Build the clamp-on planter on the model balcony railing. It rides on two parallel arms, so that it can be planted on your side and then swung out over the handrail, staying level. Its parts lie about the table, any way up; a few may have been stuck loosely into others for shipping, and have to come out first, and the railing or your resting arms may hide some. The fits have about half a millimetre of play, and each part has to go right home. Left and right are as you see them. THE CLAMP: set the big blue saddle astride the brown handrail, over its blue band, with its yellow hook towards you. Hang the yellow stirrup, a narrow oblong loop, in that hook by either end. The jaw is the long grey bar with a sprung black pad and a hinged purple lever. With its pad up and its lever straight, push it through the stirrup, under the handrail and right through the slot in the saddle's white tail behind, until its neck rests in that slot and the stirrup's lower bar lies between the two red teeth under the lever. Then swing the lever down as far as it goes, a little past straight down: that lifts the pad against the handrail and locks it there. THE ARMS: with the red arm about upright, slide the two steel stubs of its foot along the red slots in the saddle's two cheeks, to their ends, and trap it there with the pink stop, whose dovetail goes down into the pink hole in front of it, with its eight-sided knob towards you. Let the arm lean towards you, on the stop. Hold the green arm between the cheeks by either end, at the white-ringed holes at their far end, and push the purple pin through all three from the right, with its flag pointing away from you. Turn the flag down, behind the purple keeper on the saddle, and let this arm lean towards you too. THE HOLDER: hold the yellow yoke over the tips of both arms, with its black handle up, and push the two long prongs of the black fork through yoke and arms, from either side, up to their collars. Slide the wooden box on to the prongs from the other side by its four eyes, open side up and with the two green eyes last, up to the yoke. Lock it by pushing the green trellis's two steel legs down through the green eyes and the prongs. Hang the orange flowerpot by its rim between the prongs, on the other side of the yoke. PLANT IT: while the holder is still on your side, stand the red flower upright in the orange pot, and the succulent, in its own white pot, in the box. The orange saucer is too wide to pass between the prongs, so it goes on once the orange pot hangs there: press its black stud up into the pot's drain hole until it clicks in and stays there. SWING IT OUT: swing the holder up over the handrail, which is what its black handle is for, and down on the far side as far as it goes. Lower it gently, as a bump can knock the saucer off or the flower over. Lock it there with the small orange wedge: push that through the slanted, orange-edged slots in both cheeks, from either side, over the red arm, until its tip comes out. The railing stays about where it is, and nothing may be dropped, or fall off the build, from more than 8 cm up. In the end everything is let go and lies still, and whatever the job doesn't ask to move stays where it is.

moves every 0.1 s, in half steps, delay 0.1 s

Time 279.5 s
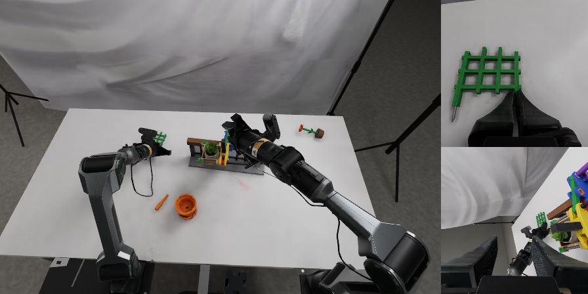C555 R503640365444538574532592476042 L431727407516570569597500478005

L503502505
L503502503
L502502502
L502502500
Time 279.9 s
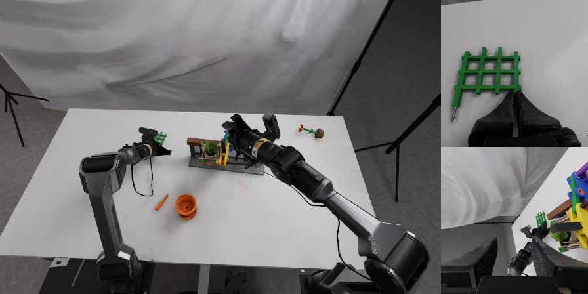C555 R503640365444538574532592476042 L432727408515570570597501478005

hold
hold
hold
R500498500 L500478498
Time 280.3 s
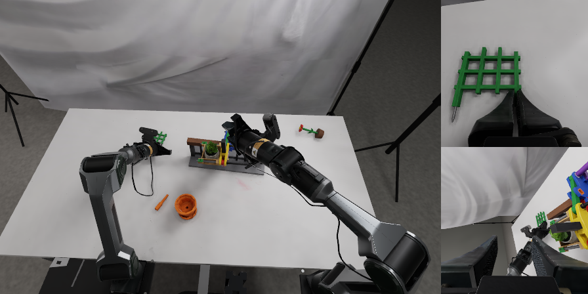C555 R503640365444538574532592476042 L432727408515570570597501477005

R498496500502502498500 L500454498
L502416492508506508496
R498496500 L504380491521512515496
R496496499 L517354477532522522496
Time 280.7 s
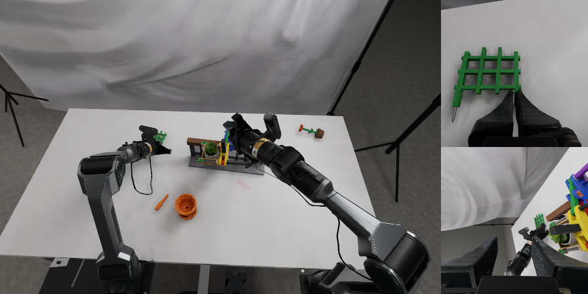C555 R504640365445538575531592476042 L432721407515570569597504476005

R495498497 L531350464537528525496
R495498497 L548358449538530523496
R496498499 L563364440538532521496
L581376432539534517496
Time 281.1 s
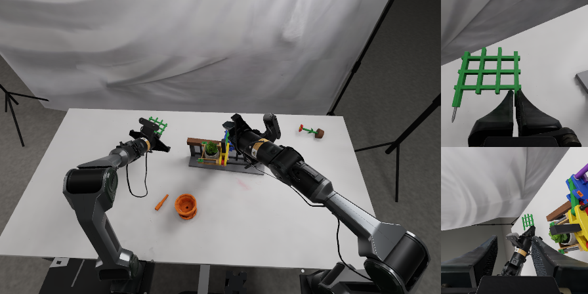C555 R503640365445538575532592476042 L437700401516560579590523464005

L590384428542536514496
L597394424545536510496
L600398422545536508496
L600398420550532505496
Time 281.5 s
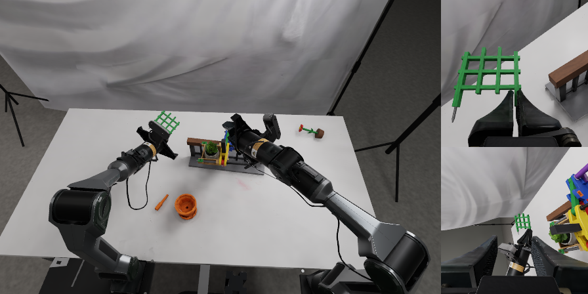C555 R503640365445538575532592476042 L451684389528545584579539452005

L597396417554530504496
L588396419559524509496
L577394423565518513496
L561402432563510520496
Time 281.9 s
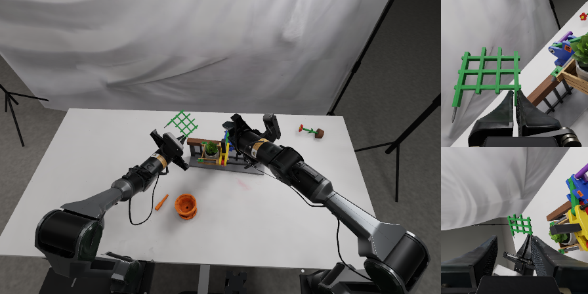C555 R503640365445538575532592476042 L468672376542525587567556451005

L549410437562502524496
L546430441556502533496
L546444441550502540496
L543462448536506539496
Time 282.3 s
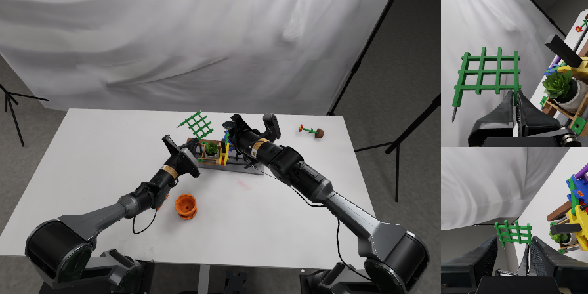C555 R503640365445538575532592477042 L480661365546506588552579468005

L537472455527506533496
L516480473517504516496
L501482486511500505496
L491482496507498497496
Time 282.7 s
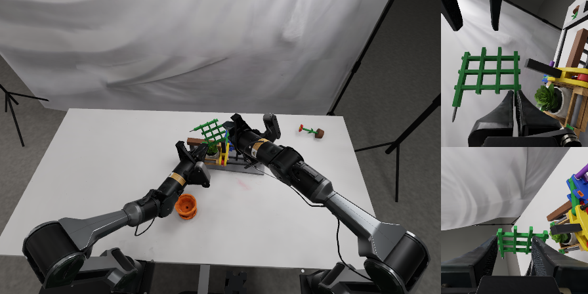C555 R503640365445538575532592477042 L487660359550504586534591476005

L491480496505498495496
L490480498505498495496
L490480498505498495496
L492484498505498495496
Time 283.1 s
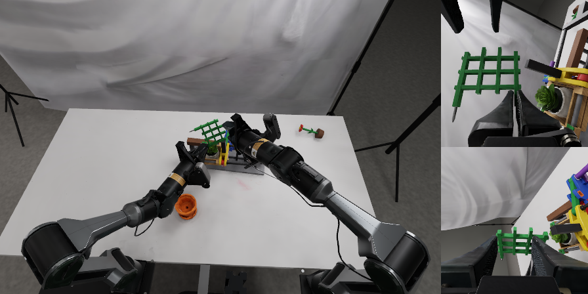C555 R503640365445538575532592477042 L487659359550503586534591477005

L492490500
L496494501
L498496502
hold
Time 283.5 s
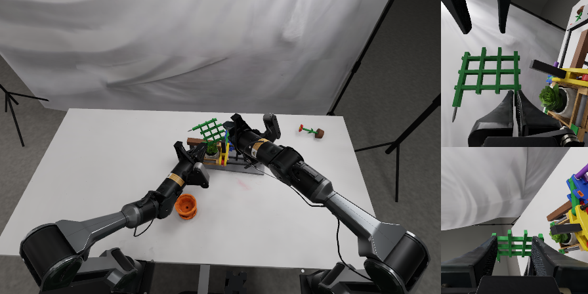C555 R503640365445538575532592477042 L486657359550501587535591479005

hold
hold
R494506509
R488512518
R483516523
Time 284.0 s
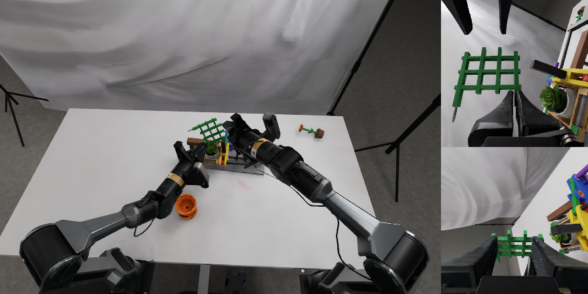C555 R503640366445538575532592477042 L486657359550501587536591479005

R484516523
R487512522
R491506514
R493506513
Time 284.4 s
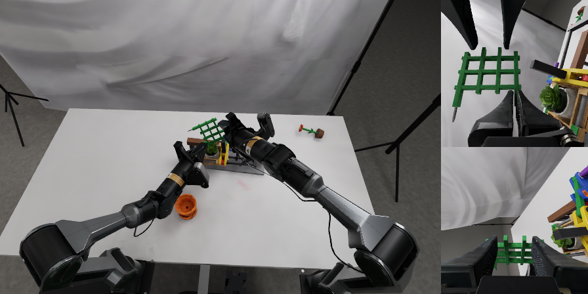C555 R500643369445538574532592477042 L486657359550501587536591479005

R493506513
R493506515
R492506517
R495504513
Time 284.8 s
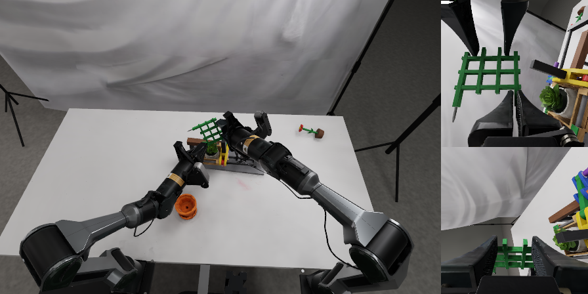C555 R498644371445538574532592477042 L486657359550501587536591479005

R498504510500502500473
R501502506500502500473
R501500504500502500486
R503500503500502500488
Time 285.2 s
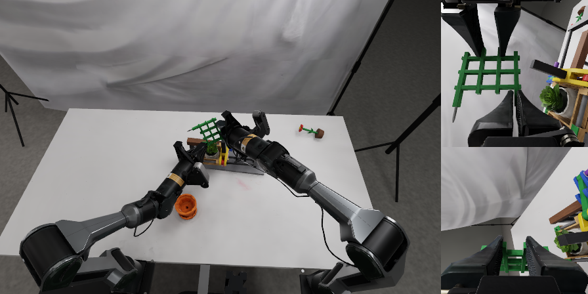C555 R497644372445538574532592477028 L486657359550501587536591479005

R503500503500502500488
R503500503500502500488
R503500503
hold
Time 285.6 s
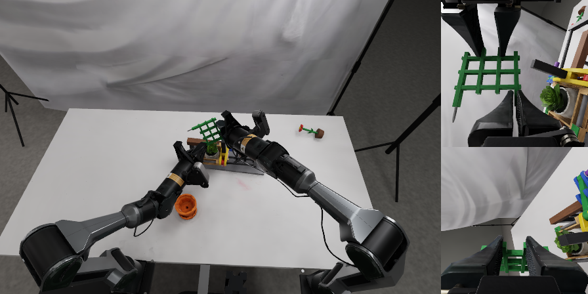C555 R497644372445538575532592477028 L486657359550500587536591479005

hold
hold
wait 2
L500500500500500500514
L500502500500500500514
